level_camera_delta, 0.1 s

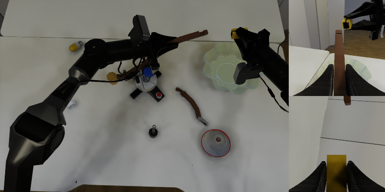R 270 584 423, -47 18 87, -15 -98 13, 22. L 82 603 413, 96 12 24, 24 1 -97, 12. Camera 863, 0 93 38, 100 0 0

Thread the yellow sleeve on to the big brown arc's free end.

R479498505505487500478 L503498496501502499488
